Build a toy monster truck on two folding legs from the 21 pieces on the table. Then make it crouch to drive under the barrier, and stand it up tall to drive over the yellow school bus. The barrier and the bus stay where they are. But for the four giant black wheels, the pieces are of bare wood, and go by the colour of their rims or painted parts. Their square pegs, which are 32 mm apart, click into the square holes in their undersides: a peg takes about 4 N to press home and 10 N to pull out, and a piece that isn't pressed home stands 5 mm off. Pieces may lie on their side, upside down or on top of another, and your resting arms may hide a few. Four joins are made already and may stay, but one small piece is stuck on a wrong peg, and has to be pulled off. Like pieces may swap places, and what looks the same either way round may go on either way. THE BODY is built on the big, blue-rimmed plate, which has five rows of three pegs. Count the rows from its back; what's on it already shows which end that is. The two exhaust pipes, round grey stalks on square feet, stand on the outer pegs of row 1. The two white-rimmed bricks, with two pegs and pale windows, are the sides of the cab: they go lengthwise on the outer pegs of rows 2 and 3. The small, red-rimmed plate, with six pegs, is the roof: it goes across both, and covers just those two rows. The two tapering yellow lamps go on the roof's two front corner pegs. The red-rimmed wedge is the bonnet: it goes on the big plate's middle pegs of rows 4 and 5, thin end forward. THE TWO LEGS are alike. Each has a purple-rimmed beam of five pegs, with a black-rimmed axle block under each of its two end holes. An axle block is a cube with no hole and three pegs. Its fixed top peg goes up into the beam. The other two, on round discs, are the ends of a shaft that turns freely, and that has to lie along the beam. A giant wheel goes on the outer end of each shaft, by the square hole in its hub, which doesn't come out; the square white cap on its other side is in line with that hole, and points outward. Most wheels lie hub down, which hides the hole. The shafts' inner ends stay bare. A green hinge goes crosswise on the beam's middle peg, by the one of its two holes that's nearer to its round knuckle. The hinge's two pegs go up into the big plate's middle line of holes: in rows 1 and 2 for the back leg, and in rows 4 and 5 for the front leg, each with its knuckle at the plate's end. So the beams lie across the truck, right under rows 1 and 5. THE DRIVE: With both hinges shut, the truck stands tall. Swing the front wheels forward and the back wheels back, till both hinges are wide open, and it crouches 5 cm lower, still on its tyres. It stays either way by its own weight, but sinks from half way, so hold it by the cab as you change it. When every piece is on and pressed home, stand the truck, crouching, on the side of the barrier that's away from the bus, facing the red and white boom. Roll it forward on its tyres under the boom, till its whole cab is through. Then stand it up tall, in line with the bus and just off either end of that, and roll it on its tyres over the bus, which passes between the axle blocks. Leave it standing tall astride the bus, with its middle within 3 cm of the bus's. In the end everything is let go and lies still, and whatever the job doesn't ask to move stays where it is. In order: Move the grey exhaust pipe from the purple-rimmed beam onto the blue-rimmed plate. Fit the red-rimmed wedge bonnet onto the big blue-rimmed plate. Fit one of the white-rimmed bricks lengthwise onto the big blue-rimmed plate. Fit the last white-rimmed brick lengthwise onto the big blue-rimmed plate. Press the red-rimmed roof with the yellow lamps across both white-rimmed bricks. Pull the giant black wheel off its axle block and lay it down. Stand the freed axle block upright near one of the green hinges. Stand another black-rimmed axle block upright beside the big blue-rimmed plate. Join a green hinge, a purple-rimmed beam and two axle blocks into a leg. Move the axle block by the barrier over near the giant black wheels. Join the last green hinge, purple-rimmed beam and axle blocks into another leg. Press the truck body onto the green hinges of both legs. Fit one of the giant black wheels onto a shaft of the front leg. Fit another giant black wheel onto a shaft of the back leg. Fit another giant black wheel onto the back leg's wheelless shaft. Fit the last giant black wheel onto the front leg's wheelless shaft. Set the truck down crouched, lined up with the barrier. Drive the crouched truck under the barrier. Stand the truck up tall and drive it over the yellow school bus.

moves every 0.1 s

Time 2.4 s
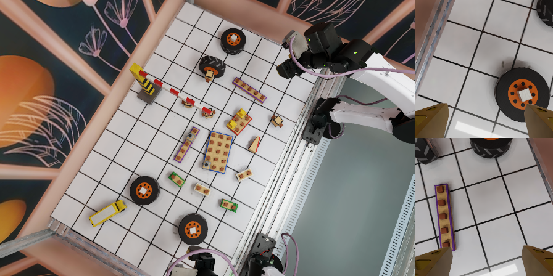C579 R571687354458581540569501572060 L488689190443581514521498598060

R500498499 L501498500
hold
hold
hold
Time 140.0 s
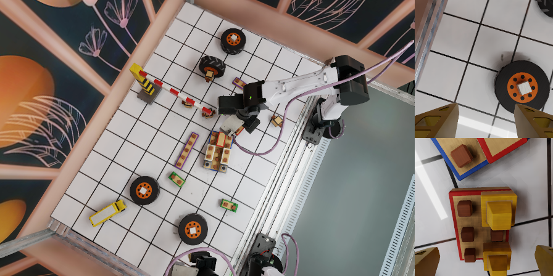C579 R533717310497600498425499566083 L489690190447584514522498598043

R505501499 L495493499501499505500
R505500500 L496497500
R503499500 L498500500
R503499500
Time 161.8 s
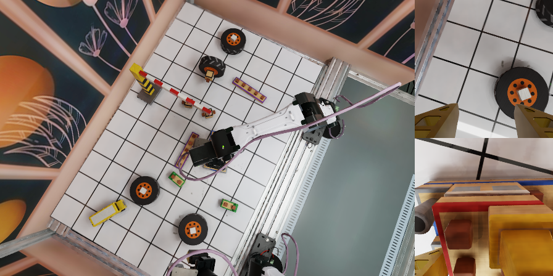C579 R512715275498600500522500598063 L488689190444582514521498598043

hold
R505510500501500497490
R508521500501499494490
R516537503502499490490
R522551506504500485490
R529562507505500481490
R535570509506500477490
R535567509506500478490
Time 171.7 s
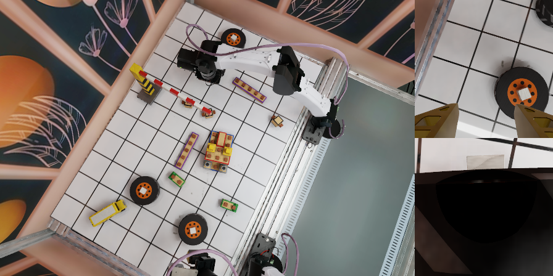C579 R503719356507596528596502471031 L488689190444582514521498598043

R500501500500500499488
R500501499500500500488
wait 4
R504486499501497497490 L508501519507505492500
R509471499502494496490 L515502538513510483500
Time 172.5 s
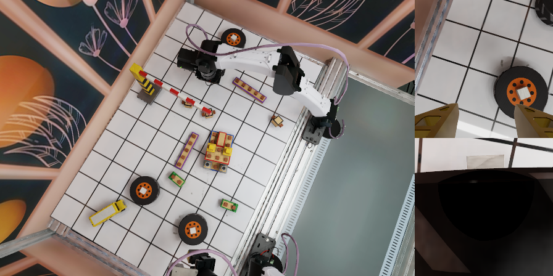C579 R503718357506596528596502472031 L489689192447583516522496597043

R512452495507485499490 L521497560519516474500
R515441490512477502490 L525491574522519470500
R529440481515472502490 L532486580523520466500
R532444477517470505490 L538485580522519462500
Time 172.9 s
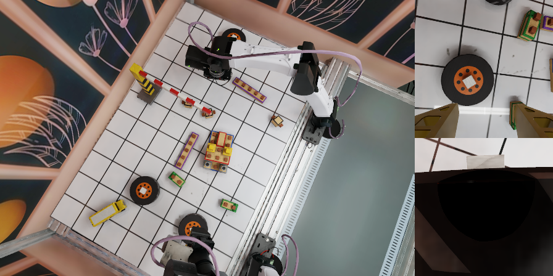C579 R512703352502593537600501492031 L492685212475589539537472588043

R537462473519467503490 L544483578519517459500
R539479473521465501490 L549482576517516456500
R531491468524462499490 L554481574514514455500
R521494464527459499490 L557480571511513454500
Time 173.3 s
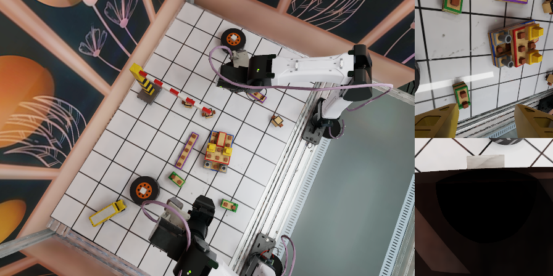C579 R530696339490586550596495529031 L500680236515583553539445574043

R506493461529458500490 L560481567507511454500
R500492460530459501490 L560482564504510455500
R493489459531461502490 L557487558502508460500
R491487456531462503490 L553490554501506464500
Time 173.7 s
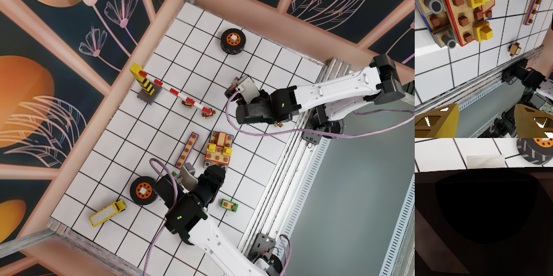C579 R536697323467572561572478566031 L513677257549569552527430567043

R489482450532463505490 L548496544500504471500
R489479445532464507490 L543500537499503476500
R493477440532466510490 L536505523497502483500
R498476437531468512490 L530509514497502489500
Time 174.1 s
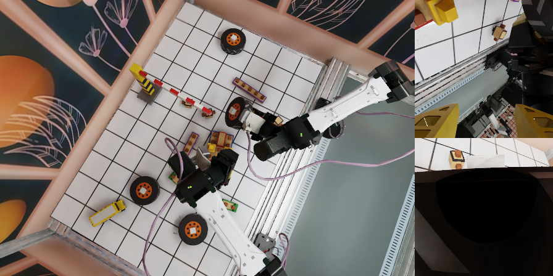C579 R537696303439553559539456581031 L524678268563561548519427566043

R506480439528472513490 L520507507497501492500
R511483442525475514490 L514506502497500492500
R514492451520480514490 L509502501498499493500
R516500459516483514490 L509502500498499493500
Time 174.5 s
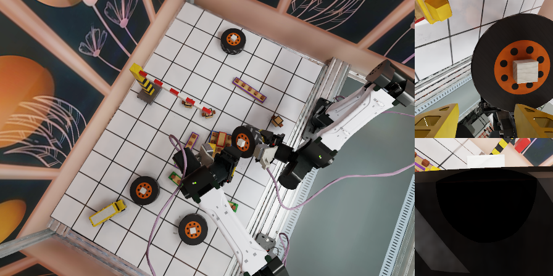C579 R543695284418535546517438577031 L526679269564561548519428567043

R514512474511489510490 L509502499498500493500
R511522485507493505490 L510502498498500493500
R505517494503497504490 L509500498498500494500
R501511497501499503490 L507501498498500495500
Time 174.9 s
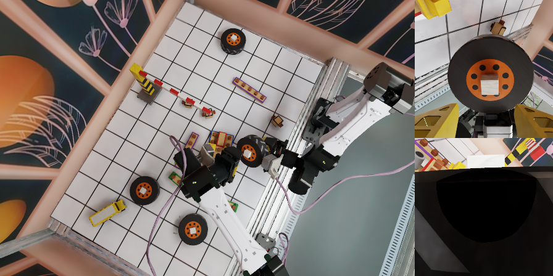C579 R547700280413529541511432572031 L527680269566559548516428567043

R499503497499500504490 L505500499499500497500
R499501497499501504490 L503500499
R499501497499501504490 L502501498
R499501498500501504490
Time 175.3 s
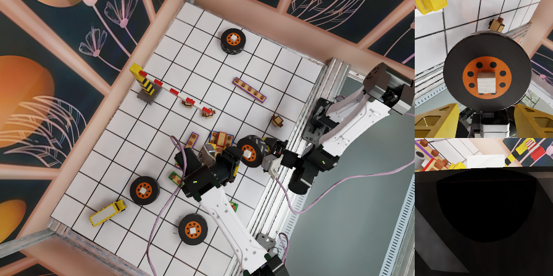C579 R547700279413528541511432572031 L528680269567557548514427567043

R499501498499501503490
hold
hold
hold
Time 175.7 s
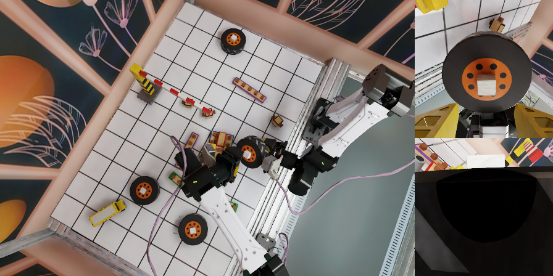C579 R546700279413527541513432572031 L528680269567557548514427567043

R501502500
R501502500
hold
hold
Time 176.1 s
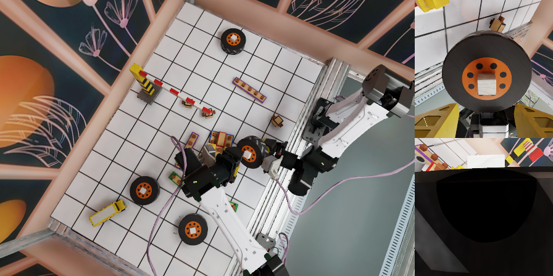C579 R546701279413526541514433573031 L528680269567557547514428568043

hold
hold
L503503504
L506506509
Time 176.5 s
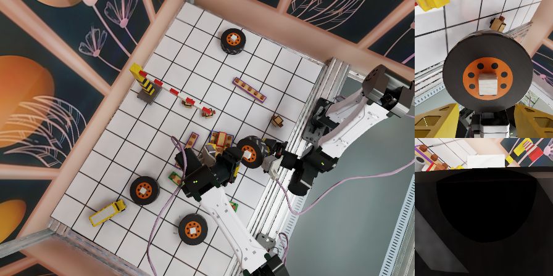C579 R546701279413526541514433573031 L529680269567557547513428569043

L510509511500500500500
L509509514
L507509514
L505507514504499502500
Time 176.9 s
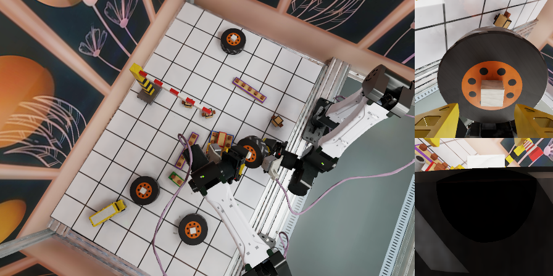C579 R546701279413526541514433573031 L534684271569557544512431571043

L504505513504499502500
L504503513505499502500
L503501511505500502500
L503500509505500502500
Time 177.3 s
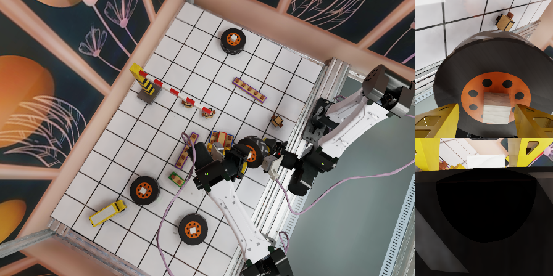C579 R546701279413527541514433573031 L536687272569558543512432572043

L501497508505500503500
L499496507505500503500
L498495507505500503500
L497494506506500503500
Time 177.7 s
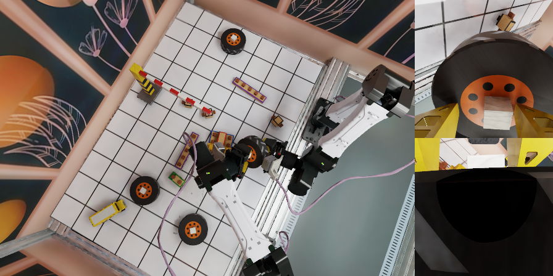C579 R546701279413527541514433573031 L537687272569558543511432572043

L497494506506500503500
L497494506506500503500
L498494505505500502500
L499495503504500502500
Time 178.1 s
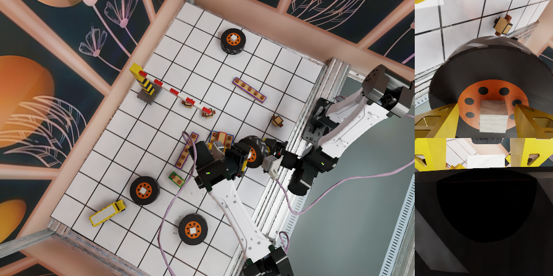C579 R546701279413527541514433573031 L536687274569557545513430570043

L500495502503500501500
L501495501
L501496500
L501498500
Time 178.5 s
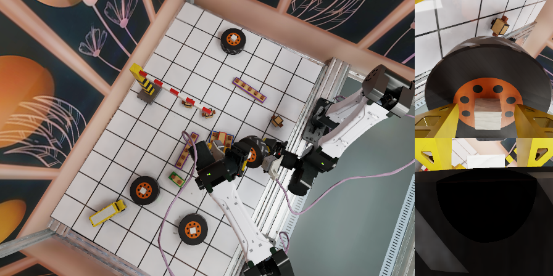C579 R546701279413527541514433573031 L536686274568557546513429569043

hold
L501500500500500500465
L501500499500500500465
L500500499499500500482
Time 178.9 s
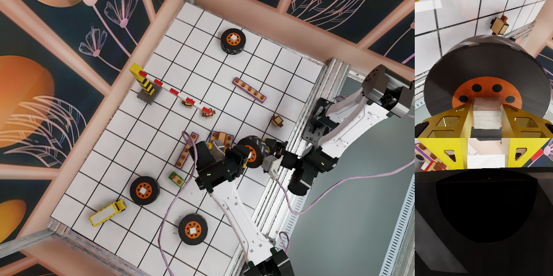C579 R546701279413527541514433573031 L536686274568557546513429569020

L500500499499500500489
L500500500499500500489
L500500500499500500489
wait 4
R501503502501500499490 L498497500501500500490
R503506504503500497490 L496494501502499500490
R506512509506499493490 L493491501503498500490
R510519513509499490490 L490488501504497501490
R512523516511499487490 L488485501505497501490
R515528519513498484490 L486482501505496502490
R518532522515498483490 L484480500506496502490
R520535525517498481490 L482478500507495502490
R520535524517498481490 L482478499506495502490
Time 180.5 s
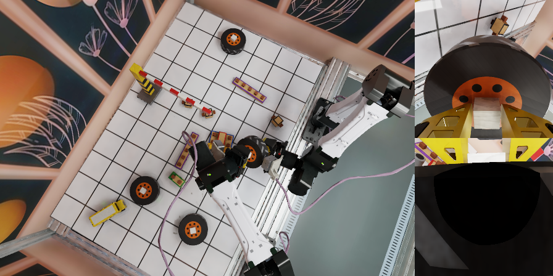C579 R547702280413527542513431571031 L535686274567557547513429569020

R519534524516498481490 L481477499506495502490
R515527518513499484490 L484477499506496501490
R506511507504499492490 L493483499505499501490
R500503501499500498490 L498490498503501499490
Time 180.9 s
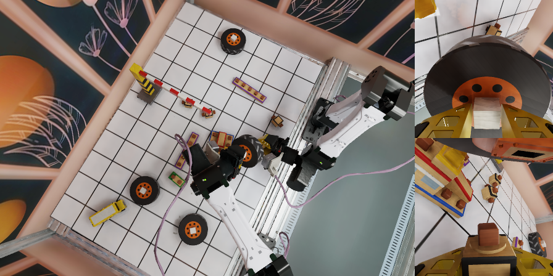C579 R551707284416532544504422563031 L531682274564557551512427567020

R498499498497500500490 L499492497502501499490
R493490492493501505490 L501493493500503498490
R489482487489501509490 L502495491498505496490
R487478485487501512490 L502496491498505496490
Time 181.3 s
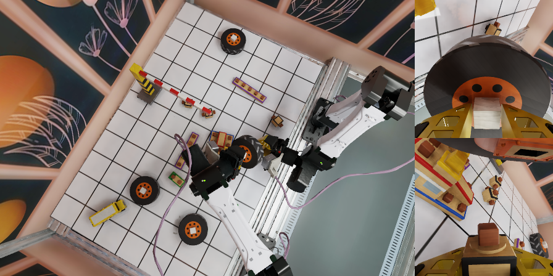C579 R550706282415531543505424565031 L531680273565557550513426566020

R487476486487502513490 L503499493497504496490
R490479490490502510490 L503504495497503495490
R491481493492502508490 L502506496497502495490
R493484495493502507490 L502507497497502495490
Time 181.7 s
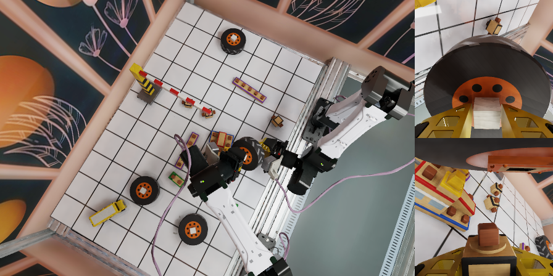C579 R548704280414529541509428569031 L531679271566557549514427567020

R495487498494502506490 L501506499498501496490
R495488499495502505490 L500505500499501497490
R495488499495502505490
R496489499495501505490
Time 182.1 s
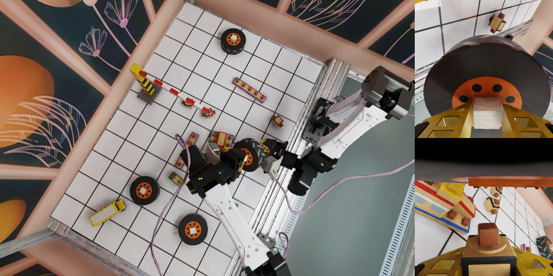C579 R547703279413528541511430571031 L532681271569556546512428569020

R497491499496501504490 L499499502
R498494501498501502490 L499500502
L498500502
L498500502
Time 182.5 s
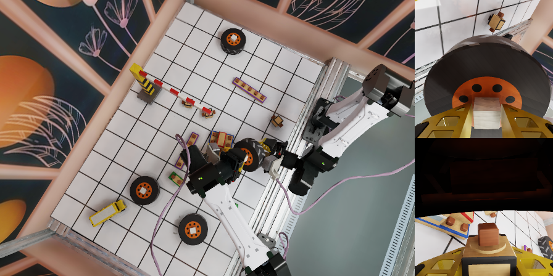C579 R547701279413527541514433573031 L532681271569556546512428568020

L498500502
L499501502
hold
hold
L499501501
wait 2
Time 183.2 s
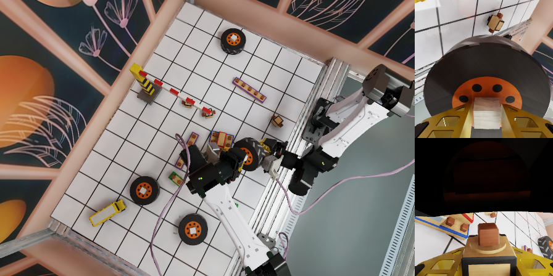C579 R547701279413527541514433573031 L532681271569556547513427568020

hold
hold
hold
hold
R512505507501502500490 L491496486497502503490
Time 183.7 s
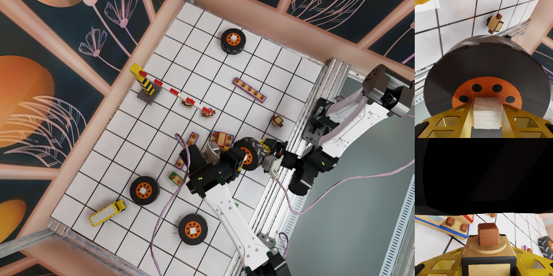C579 R547701279413527541514433573031 L532681271568556547513427567020

R524509515501503500490 L482492474496504506490
R535511519502503498490 L482505468486504518490
R542512520503501496490 L487522465477504528490
R541504539504502491490 L505539469469503534490
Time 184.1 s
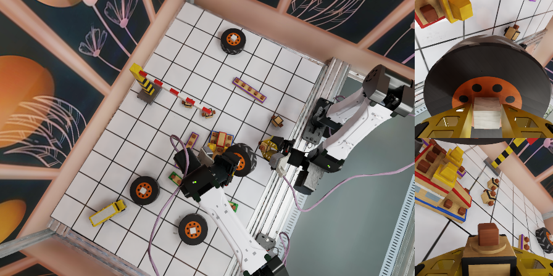C579 R555703282414529542513432572031 L527684266559571539525438574020

R538495557505504488490 L517543473467500538490
R528497572498512480490 L520542477471495541490
R521506577494519471490 L512538483478491546490
R515514572488523465490 L504535489488489545490
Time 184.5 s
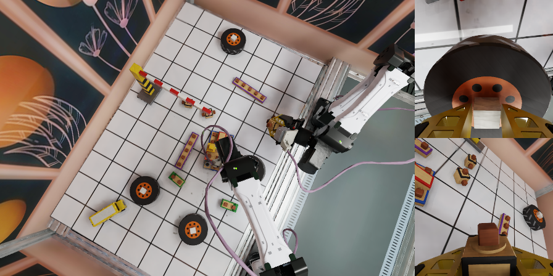C579 R560696303426542553520439576031 L541700261532594511545475586020

R514515560482522463490 L500532495495489543490
R511506547474519469490 L497534497500492533490
R509498539468517475490 L495534499503494525490
R509491535464514484490 L492529494502496515490
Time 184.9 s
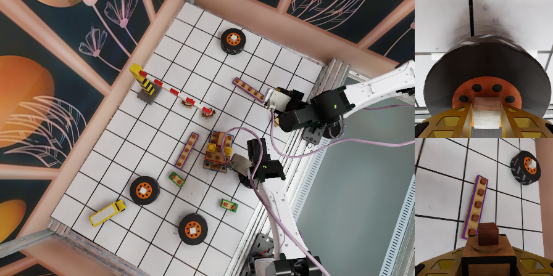C579 R561692325458569558535453581031 L548715259508600505548492587020

R508485532462512491490 L491524490500498509490
R506479531465509502490 L491512494500499507490
R503475531468506510490 L491504496501499506490
R503479530476504517490 L491501497501499506490
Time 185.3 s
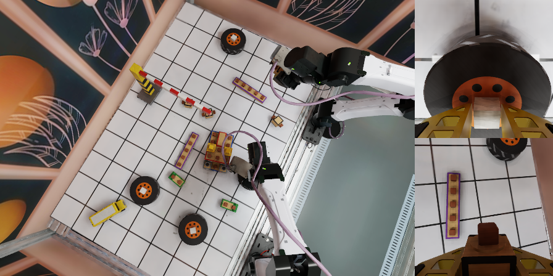C579 R565681345468583546559479578031 L548719258506600505547492588020

R502481531482502521490 L490500496500499506490
R500498523489500519490 L491500494499499506490
R495508520495499519490 L491500494499499506490
R493521508497497513490 L492500494499499506490
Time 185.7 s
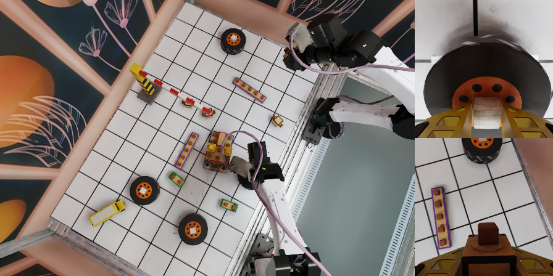C579 R573680356463582543571495570031 L547719258505600506547492588020

R496533499496497506490 L492500494499500506490
R492524497496496504490 L493500494499500505490
R488513498498495505490 L496500496
R486504500499495506490 L499500497
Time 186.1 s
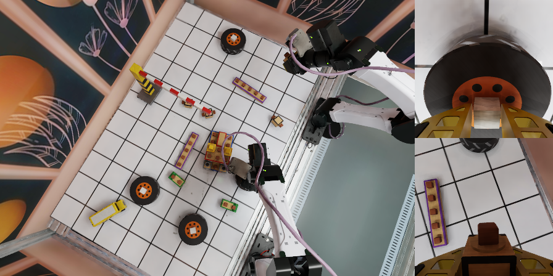C579 R575686355464584541572496570031 L545720257500600506547495588020

R485504500499495506490 L501499499
R486505499499495506490
R486505498499495506490
R489504498499496505490
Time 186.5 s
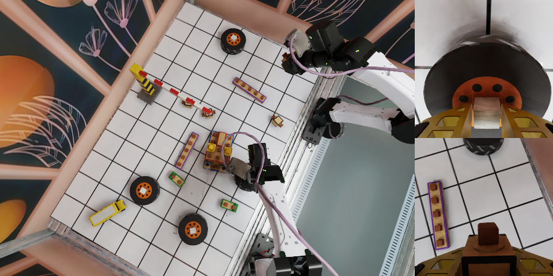C579 R573687355461583540570498571031 L545720257499600505547496588020

R491501499499497504490 L502499499
R494499500500498502490
R497500500 L502499499
L502499499
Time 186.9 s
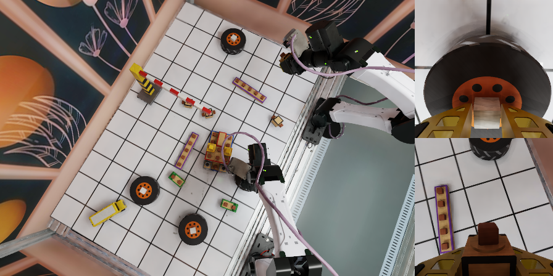C579 R571686355457581540569501573031 L545720257499600505547496588020

R501502499 L502499500
R501502499 L502499500
R501502500 L502499500
R501502500
R501502500
R501502500
R501502500
R501502500
hold
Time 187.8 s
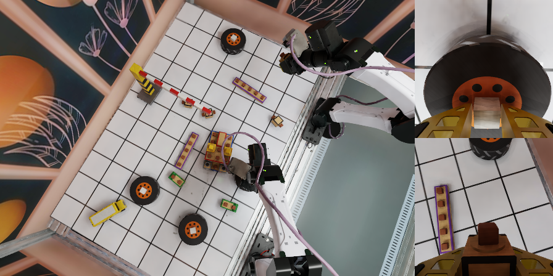C579 R571687355458581539569501573031 L545720257499600505547496588020

hold
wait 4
R481491497496502512490 L499500500500500500514
R461481495494504524490 L498500500500499501513
R440473486489503536490 L498500500500499501510
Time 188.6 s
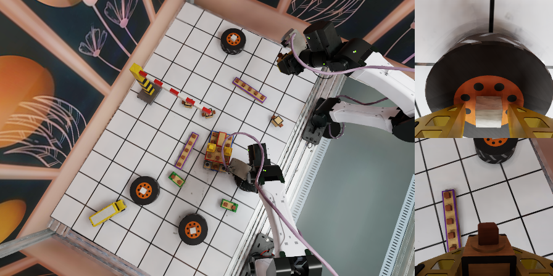C579 R567686354451579538569508572031 L545720256500600504547497588031

R426468478485502544490 L498500502
R423467465478499546490 L501484495499499500500
R424464456473497546490 L503469489496498498500
R431460446469493544490 L513459474501499497500
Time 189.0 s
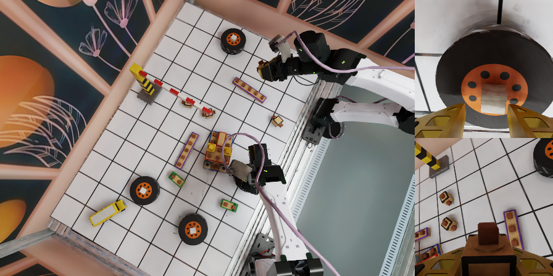C579 R547682343425562522558546568031 L546715254502600502547498588031

R438458440466490542490 L522457462506500496500
R448455434463486538490 L531467446510504493500
R455451429460483535490 L537481439511507491500
R464448426459480530490 L537494450517514484500
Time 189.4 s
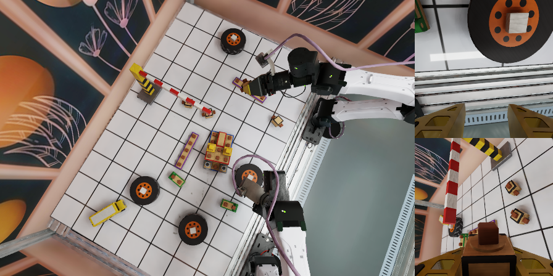C579 R534677323409540493531580551031 L555702237509598516550482584031

R472447423459476527490 L536499464524520478500
R481447423459473523490 L525493500533525478500
R488448423460470520490 L514484532542529481500
R493450426462467515490 L499472557549529488500
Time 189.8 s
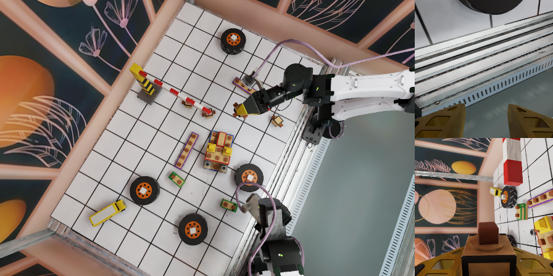C579 R527670301410517459510598519031 L561698229534587536556451567031

R497451429465465513490 L489465565554529494500
R501460437470466510490 L477457563557528502500
R504467444474467508490 L469453561559526509500
R506476455480472507490 L460452553558524516500
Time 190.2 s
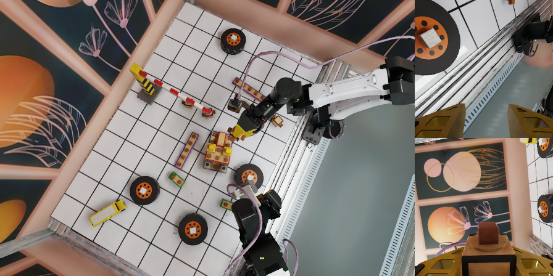C579 R524668283427500432509599491031 L552688241545562564562427527031

R507483463485476507490 L455450548557522521500
R505491475490484506490 L451448539556520527500
R503500484494490504490 L450446533556518532500
R503497492497494504490 L449443526555515537500
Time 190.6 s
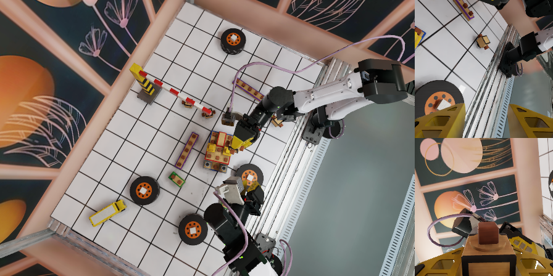C579 R523671276436494423512598483031 L538679248544538581575435489031

R504494495498496504490 L449444521553513540500
R504491497498497504490 L452449516546511540500
R504492497499497504490 L456455514540508539500
R504493497499497504490 L465464516531504533500
